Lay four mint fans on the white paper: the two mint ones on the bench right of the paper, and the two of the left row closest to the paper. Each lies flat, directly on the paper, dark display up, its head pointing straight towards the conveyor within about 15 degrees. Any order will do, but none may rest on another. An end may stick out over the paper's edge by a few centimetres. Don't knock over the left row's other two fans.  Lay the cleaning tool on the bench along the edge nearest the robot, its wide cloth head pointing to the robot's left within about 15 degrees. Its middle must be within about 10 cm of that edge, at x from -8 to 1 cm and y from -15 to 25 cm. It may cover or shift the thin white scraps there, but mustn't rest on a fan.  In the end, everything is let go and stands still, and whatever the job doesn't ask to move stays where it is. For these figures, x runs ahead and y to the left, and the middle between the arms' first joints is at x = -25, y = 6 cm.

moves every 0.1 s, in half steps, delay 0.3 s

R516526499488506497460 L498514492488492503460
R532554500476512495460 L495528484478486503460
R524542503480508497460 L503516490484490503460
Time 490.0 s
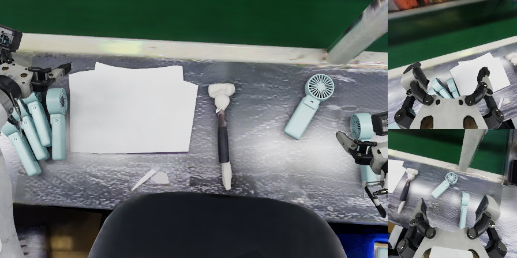C580 R596713292480558579597502523121e598688167 L425706327527557578595497470120e421700208

R524542505482508497465 L501516490484490503460
R530554504480510495477 L499522486480486503471e483494511
R528550502482508495489 L501520488482490503485e474492508
R524542503488504499500 L499524486480490505500
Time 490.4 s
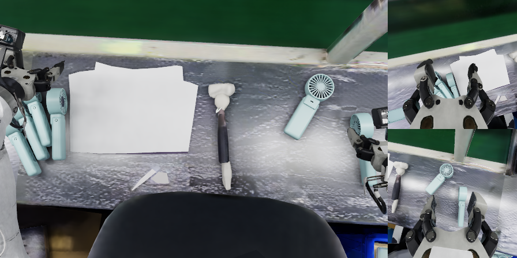C580 R600721292486568572599502517073e601689170 L423711324519567572598496478071e421700209

R526544502492504498500 L495530482474484506500
R524540503494504498500 L497536478470482504500e473490524
R518532503 L499538478470482504500e463484524
R512520503498500498500 L492546474472484508500
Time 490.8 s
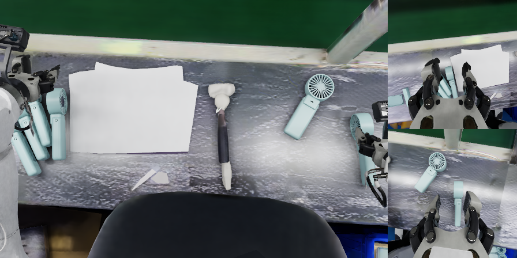C580 R606731292491576564599502511057e603689175 L423716321510578562599496489050e418699211

R508512500 L494546474478486505500
R504504502 L497542478482490503500e442470506
R502504502 L495534480486494503500e442470500
L491528483492498504500
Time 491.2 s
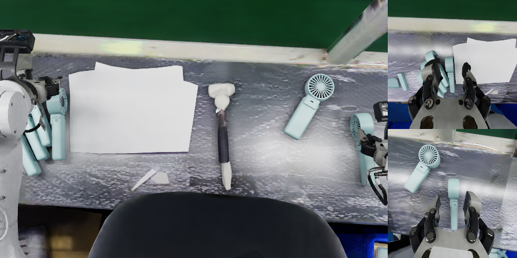C580 R609736292493578563600501510057e604689176 L422722317501588548600498501050e415697215

L495524486496498502500
L497522486e470482494
L499516490496498500500e462476498
L493514490
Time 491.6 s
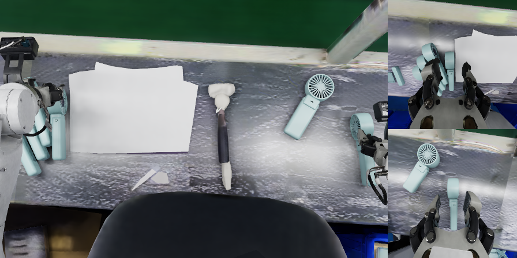C580 R609737292493578562600501510057e604689176 L421729313497592540600500507050e406693215

L498512494
L498512492496500500500e472480502
L498512492e464472504
L494508496
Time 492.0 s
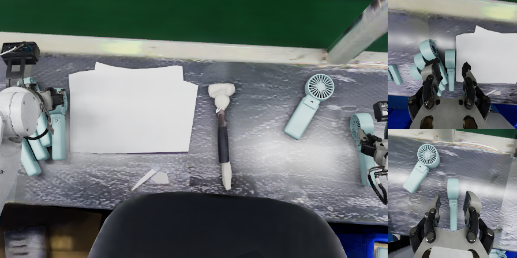C580 R609737292493578562600501510057e604690176 L421732311496592538600501509050e401690214

L500506496
L500504498e492492502
Le492492502
hold
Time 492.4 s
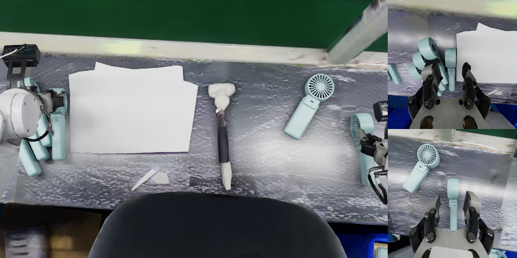C580 R609737292493578562600501510057e604690176 L420734310496593537600501509050e397687215

hold
hold
R500518508 L498518506500498500500
R499538518 L497538512
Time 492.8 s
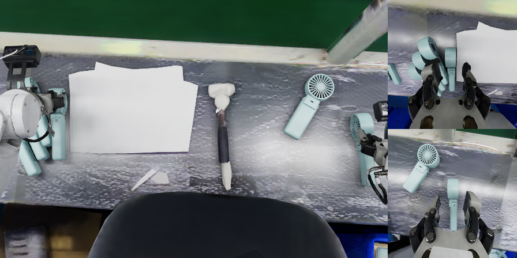C580 R609737292493578562600501510057e604690177 L420734310496593536600501509050e396686215

R497548520498500502500 L497548514
R495546520 L497548514e497496514
R497538516 L499538510e491492515
R497532514 L496532506
R496518508500502502460 L498518504498500502460
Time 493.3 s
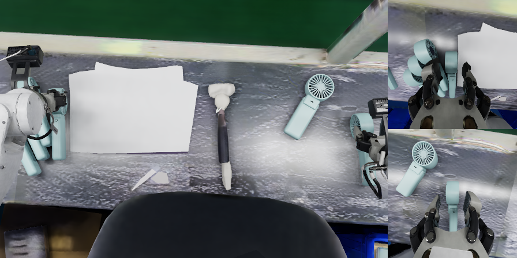C580 R610744296493578562599501510057e604691180 L420741312496593537600500509050e398687216

R496506502500502502460 L502506502498500500460
R498500500500500500460 L502500502500500500463
R500500500500500500466 L502500500500500500467
R500500500500500500466 L502500500500500500467
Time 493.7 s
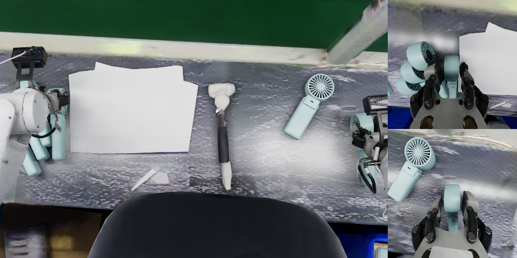C580 R609749298493578562599501510040e603693182 L419746314495593536600502510036e397687217

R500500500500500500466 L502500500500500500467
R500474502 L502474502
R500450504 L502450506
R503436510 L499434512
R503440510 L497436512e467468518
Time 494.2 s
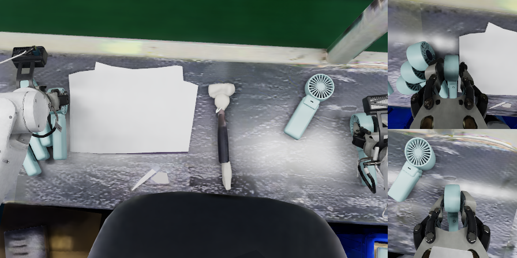C580 R609749298493578562599502510035e603693182 L419746313495593535600502510034e397686218

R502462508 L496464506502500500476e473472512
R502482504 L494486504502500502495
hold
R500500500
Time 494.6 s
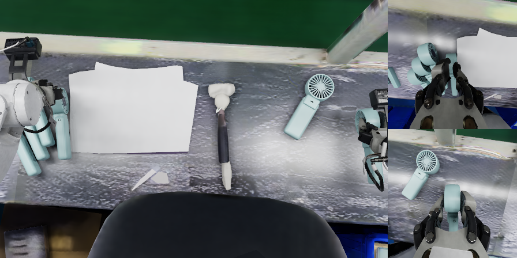C580 R609739299492578562599502510035e605692183 L420735315496593536599501510003e394683220

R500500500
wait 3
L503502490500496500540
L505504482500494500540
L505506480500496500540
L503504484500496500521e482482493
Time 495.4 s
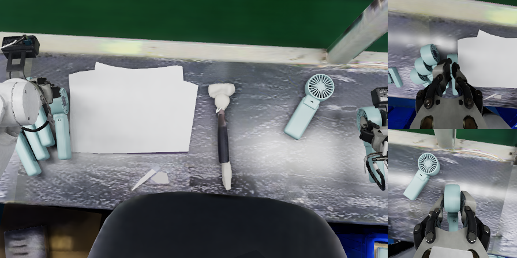C580 R609737299493578562599501510035e605692183 L419734315495593536599501511004e392682220

L501502488500496500508e478476499
L499502488500498502500
L503502488500496500500
L503504486
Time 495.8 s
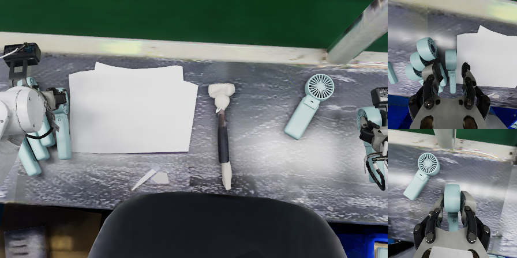C580 R609737299493578562599501510035e605692183 L421736311494593536599501514048e391681218

L502502492e490488499
Le490488503
hold
hold
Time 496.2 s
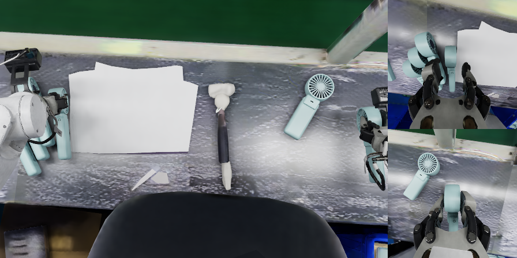C580 R609737299493578562599501510035e605692183 L421736308494593535599501516048e389679217

hold
L500516508
L499534514
L499546512
L499544512
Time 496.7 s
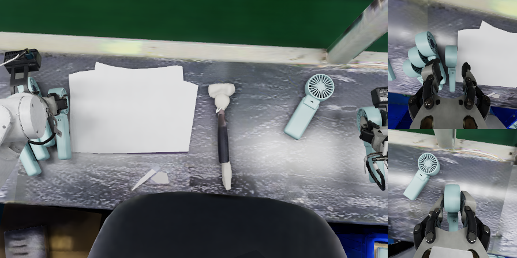C580 R609737299493578562599501510035e605692183 L421737309493593536599501516048e388678218

L499538510
L498532508
L500518504500498500460
L500508500500498500460
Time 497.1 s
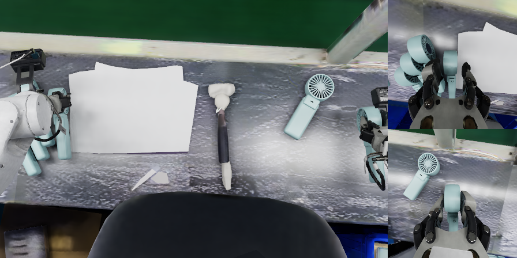C580 R609737299493578562599501510035e605692183 L421744311493593536599501516048e391681219

L500502500500500500463
L500502498500500500467
L500502498500500500467
L500502498500500500467
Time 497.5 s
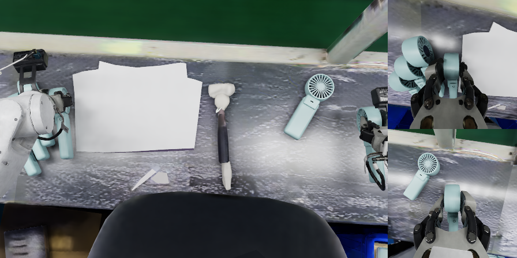C580 R609737299493578562599501510035e605692183 L421747312493593536599501517034e393682219

L500478502
L500452504
L499434512
L497434514
L499460510
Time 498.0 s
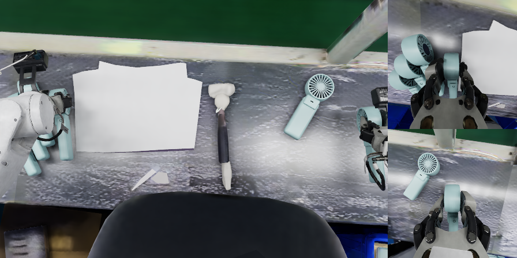C580 R609737299493578562599501510035e605692183 L421745311493594535599501517034e392681219

L498482508e491488509
L498496504e492490504
L498496504
hold
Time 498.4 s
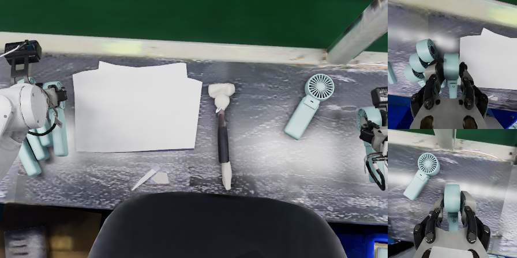C580 R609737299493578562599501510035e605692183 L421736313493593536599501517034e390679221

hold
hold
R474486508 L516498507501502490490
R449474513500502496490 L535498514503506480490
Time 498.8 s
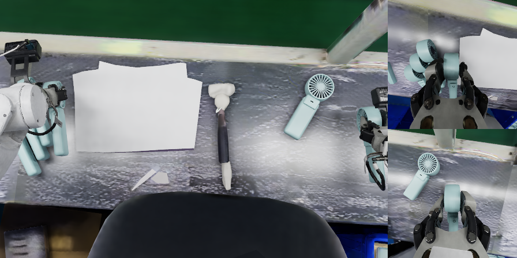C580 R609737299493578562599501510035e605692184 L421736313493593536599501517034e389678222

R439468518 L537500514503506478490
R433476518502500498490 L533502512501506480490
R431482520502502496490 L535502514501506480490
R421484519502502498490 L537500516503506478490
R443488514 L525498513503504484490e502502502
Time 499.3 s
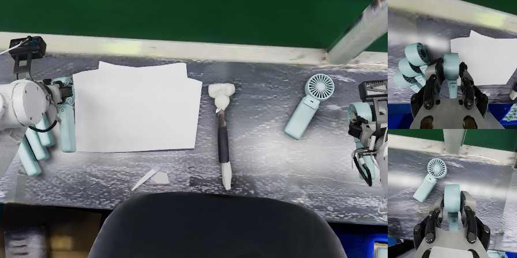C580 R601733301496578562600499508035e604693187 L427736315506593537599489512034e391680222

R443494516502500498490 L523500511501504486490e502502502
R437500518 L529502510501506484490
R419500521502500498490 L537500514503506478490
R443498516e494508532 L525498511501504484490
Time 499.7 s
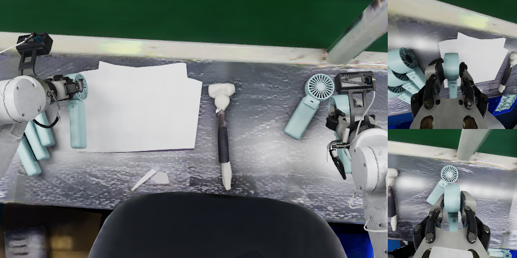C580 R589730304499578563600497506035e602696192 L433736318520591538597476508034e393682222

R441500514500500498490e494506534 L523500511501502484490
R437502518500502494490 L533498514503504480490
R421502521502502496490 L537500516503506478490
R441500516 L525498511501504486490
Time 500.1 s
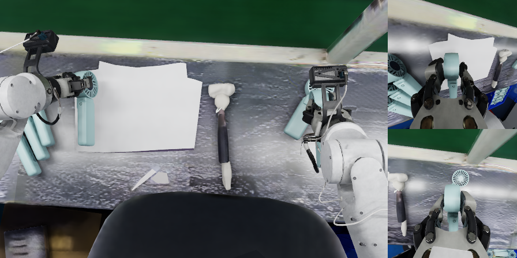C580 R577730308502578563600494504035e598699198 L439736320532587537593465504034e395683223

R443502514500500500490 L525498511501504486490
R437502518500502496490 L533498514503506480490
R421502519500502496490 L537502516503506478490
R441500516 L525500513501502486490
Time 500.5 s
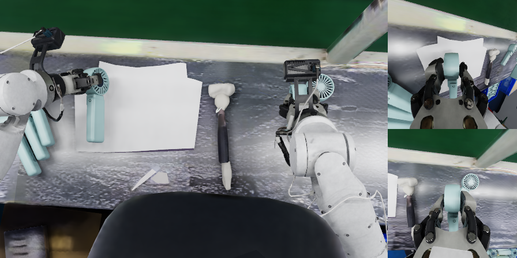C580 R566730311505577563600491502035e593702205 L444736322543582537589454500034e398686224

R441502516502500498490 L525504511501504484490
R437502518e458506537 L533508510501506480490
R419502517500500498490 L537514512501506478490
R445500513 L527508510501504486490
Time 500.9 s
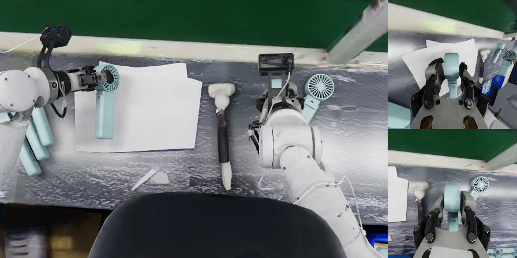C580 R554731314509577563599489500035e585704213 L450737324554576536582443496034e401688226

R443500514500502498490 L522518505501502490490
R437502518500504496490 L522524501501502488490
R419500521500502496490e415504523 L526534496499504486490
R443500514e428504506 L518524499499502490490
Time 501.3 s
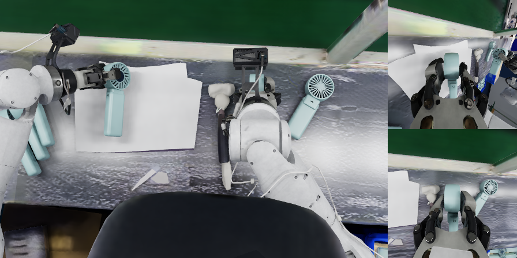C580 R542731317511577563599487498035e577705219 L455739326564569534575434492034e405690228

R440504510500500498490 L514518501
R439508514500502496490 L512516501
R421504519500502496490e413488511 L512520499500502496490
R445498513e424492497 L510514499
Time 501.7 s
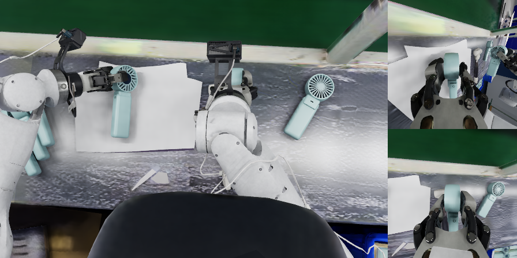C580 R530731320515576563599484496035e564705223 L459745326569564533570429491034e408691229

R444516507500502498490 L506508500500500498514
R446536509500504494490 L506502500500500500513
R446530507 L504502498500500500511
R458536507502502494490e452486499 L506502498
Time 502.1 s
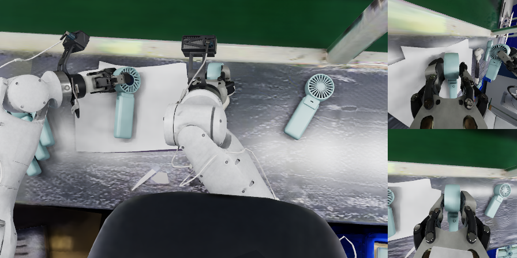C580 R519732323518575563598481494035e551703225 L460748326570563533569428490035e409692230

R466550504504506492490e452486495 L504502498
R470560494498504496490 L502502498500502498514
R480550495 L498500498500502500514
R490526499500500498514 L488500501500500500522
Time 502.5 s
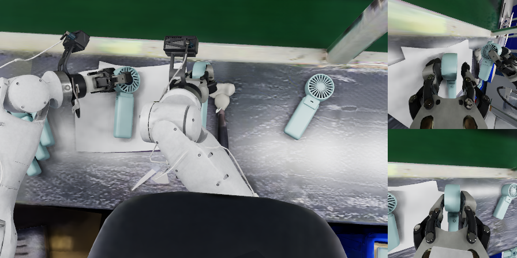C580 R511739325523573564597477491035e543701227 L460748326570563533569429490046e409692230

R494508500500500498508 L480500501500500500514
R496498502500500500507 L468496504500498500513
R496498500 L462492506500498500506
R490502501 L468464502498498502500
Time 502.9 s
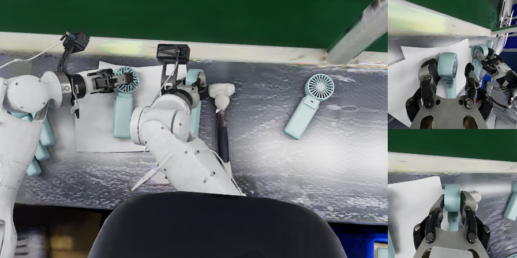C580 R508747324525574562596476490039e539700226 L459748326571563533569428489067e409692230

R482504499 L478440499496496506500
R482504499 L486436503498498506500
R480504501500500500507 L484448495491494515500e484492495
R474506502500498500507 L477452489484488527500e480486499
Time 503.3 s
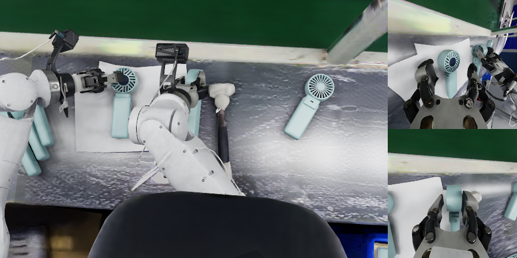C580 R507747325526574563596476489042e538699227 L454744326569564532570429492075e406690229

R472506500500498500512 L461458492484488529500
R474508500500500500508 L446474495484490529500
R478508499500500500517 L432488498482490531472
R482510499500498500513 L428492502484490529472
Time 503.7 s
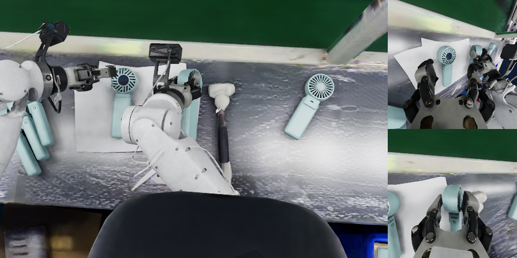C580 R503748325525574563596476490049e535697228 L450734324558576530579439503075e402687229

R490508501500500500509 L450494503489492519481e465458520
R496502500500500500512 L448498501489492519500e465454522
R498498500500500500511e506500508 L430502498484492527500
R498498500500500500507e508500507 L444498503487492521500
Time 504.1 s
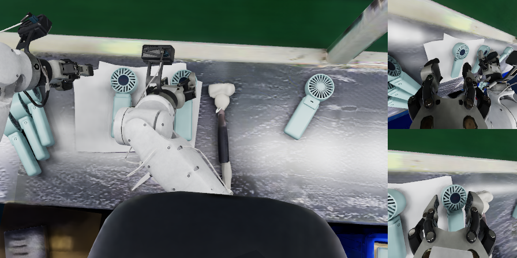C580 R499750325525573563596476490066e533696229 L438731323540589523588456515050e396681233

R510470499500500502500 L448496505489492517500
R518444495 L438502500487490521500e480456525
R516442497502498504500 L440500502487490521500e478452525
R531460488501500512500 L442502502489494519500
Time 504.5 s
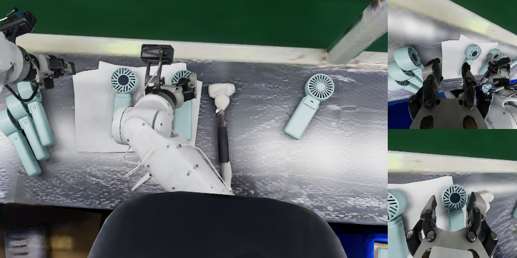C580 R499749325525574563596476489077e534696230 L427731323526595516593471524048e392674238

R555474481501504518500 L446504501489494517500
R569476478499506520500e537532448 L440506500489492519500
R541488483499502512500e514518459 L464502500493494512500e491468517
R543498481498506508495 L472504502494496506500e489468515
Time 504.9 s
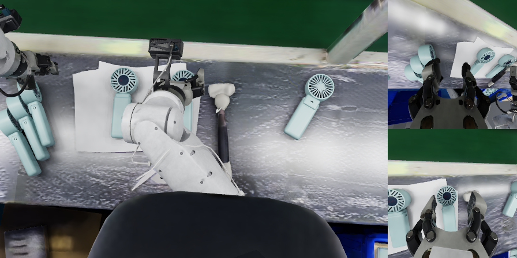C580 R505738324521575563598482489077e539699227 L416731323512599509594485531048e389667242

R557506478498510506495 L464508500495498508500
R573506477496514506500 L460512500495496510500
R545506483496508504500 L474508500496496506500
R545506485498508504500e500506470 L484506501498498504500e495480508
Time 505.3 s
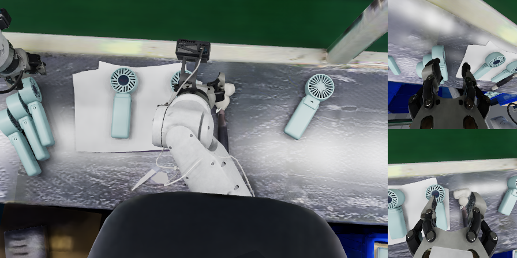C580 R513736321517576563598490486076e543703220 L410732323505600504594494534048e388663245

R557508480498510506500e498506462 L484506501498498504500e495478508
R571510476496516506500 L472506500496498506500
R543508483496510504500 L482504499
R545508485498508504500 L490504501
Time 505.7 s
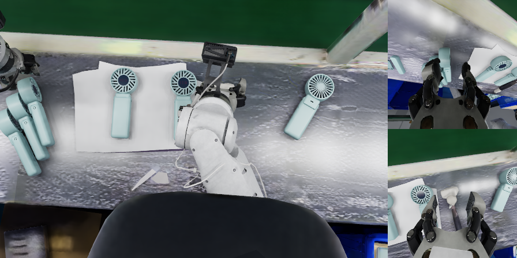C580 R527736318520577560597493478073e547705215 L405734323501600502593499536048e388661247

R557508482498510504500 L494504500
R573508479496514504500e506504472 L494504500500498502500e496480506
R543506483496508504500e493500478 L496502500e495478508
R543506483498510504500 L490498499
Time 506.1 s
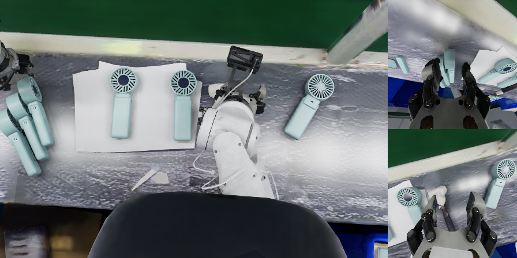C580 R538738315522579558595496470073e549706210 L402735323499600500593501537048e388659247

R555508483498512504500 L496498500
R571508480498514506500
R545506485498508504500
R545508485498508502500e495500486 Le496484506
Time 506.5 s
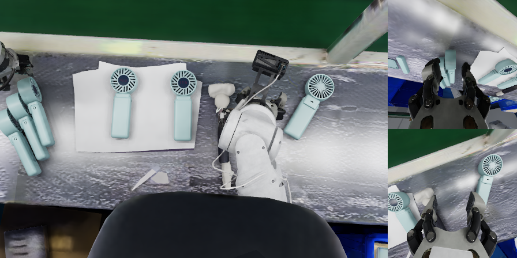C580 R549739312525580555593497463073e550707206 L401735323498600500593502537048e387657248

R551512483496510504500e491498487 Le496482506
R555514483496512506500 L494498500
R543510487498508504500
R533512490498506502500
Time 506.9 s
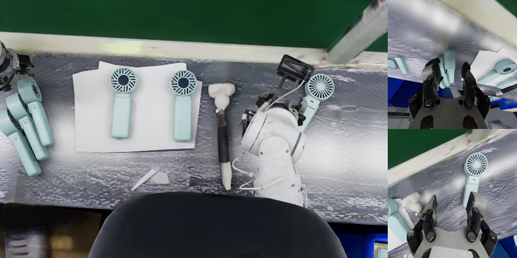C580 R561740309527581552590499456073e552707204 L401735323498600500593502538048e387656248

R527512490500504502500
R522512493500504502500
R518512493e494498494 Le498484506
R512510495e492498496 Le498482506
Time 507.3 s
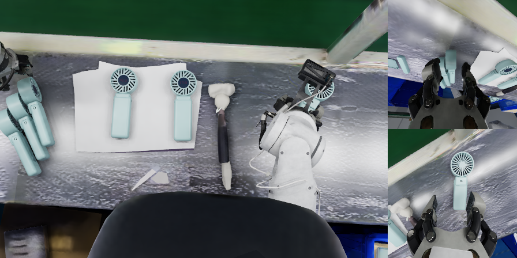C580 R570742306528582549587500450073e552707202 L401735323498600500593502537048e387655249

R506510496498502502500 L494498500
R504506498
R504506498
R504504498500500504500
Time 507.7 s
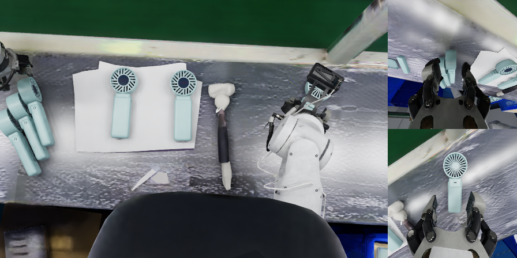C580 R574744305529582549586500448073e552707201 L401735323498600500593502537048e386653249

R506504498
R504502500
hold
R496502500
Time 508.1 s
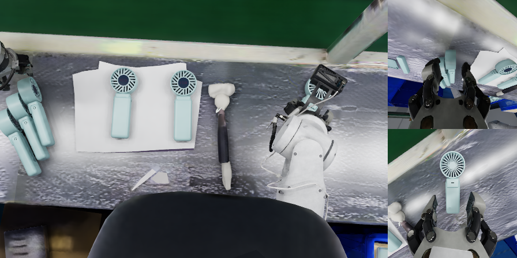C580 R576745305528583548585501447073e552707201 L401735323498600500593502537048e386653249

R496502500
R496502500
R496500500
R496500500
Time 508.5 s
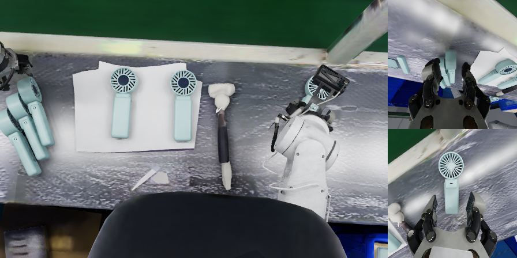C580 R576745305528583548585502447073e552707201 L401735323498600500593502537048e386652249

hold
hold
hold
R502518508 L500524502498500500500
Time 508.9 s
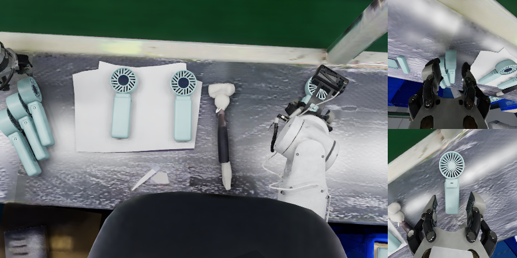C580 R576745305528583548585502448073e553707201 L401735323498600500593502537048e387653249

R505536516 L502546504498498500500
R511544519498502498500 L506554500
R511540519 L504548498
R511532515 L508530500
R511528511 L516516501
R508514507 L520508499500500500494
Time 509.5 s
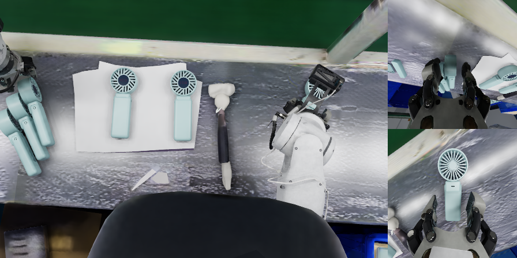C580 R576752307528583547585501448073e553707202 L401742324497600500592502538048e389655251

R504502506 L520510495500500500494
R502496504 L519510489
R502498502 L515508485
R502498502502502500460 L509504489498502498460
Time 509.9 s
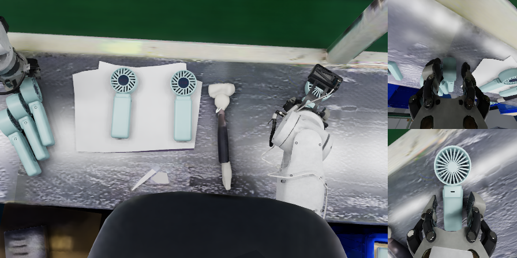C580 R578757309528584547585501448073e553707204 L402745324497600500592503539045e390657252

R502498502502502500460e510502499 L504502496500502498460
R500500500500500500460e510502499 L504500500500500500466
R500500500500498500460 L504500500500500500466
R500500500500500500460 L504500500500502500466
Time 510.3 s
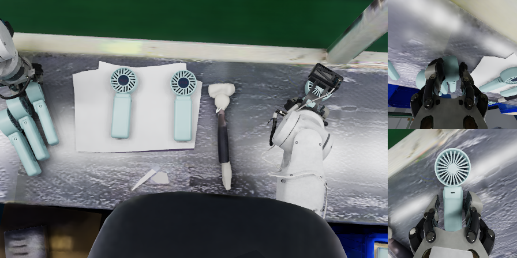C580 R578757309529583547585501447055e554707204 L404747322498600499592502539035e390658251

R500500500500502500460 L504500500
R500476502 L506476502
R498450506 L506452504
R501434514 L503438510
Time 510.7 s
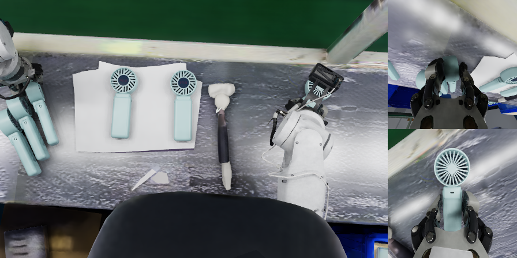C580 R578757309529583548585501447048e555707204 L404747322498600499592503539035e390658251

R503436514 L500438508
R503460510 L500462506
R502482508 L498486504
R500496504
